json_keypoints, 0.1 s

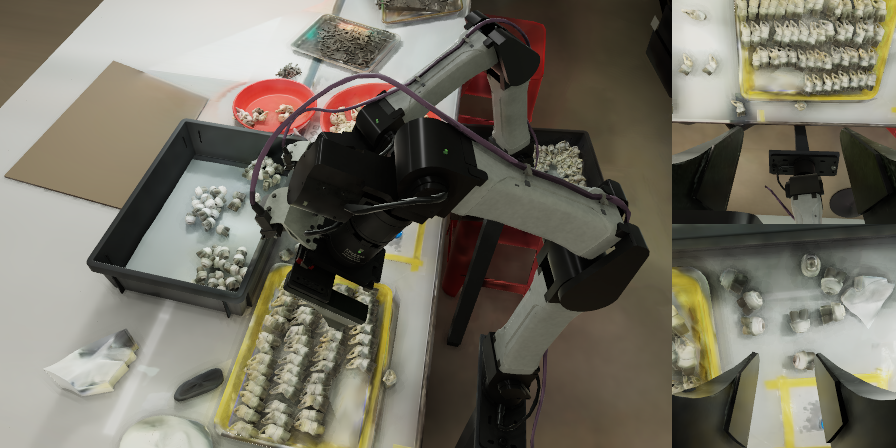R 368 -16 92, 57 -4 -82, -10 -100 -2, 48. L 271 295 321, 47 1 -88, 1 -100 -1, 87. Camera 191 660 908, 14 -62 -77, -98 -21 -1
{"right": {"points": [298.7, -11.5, 190.7, 370.8, 17.5, 93.1, 364.3, -50.2, 91.8]}, "left": {"points": [214.8, 292.9, 426.7, 271.7, 241.1, 320.2, 270.5, 348.1, 321.2]}}

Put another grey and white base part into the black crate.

{"right": {"points": [263.1, -24.0, 172.3, 335.7, 1.0, 74.1, 328.4, -66.4, 74.9]}, "left": {"points": [214.6, 292.9, 426.8, 271.6, 241.0, 320.4, 270.4, 348.0, 321.4]}}
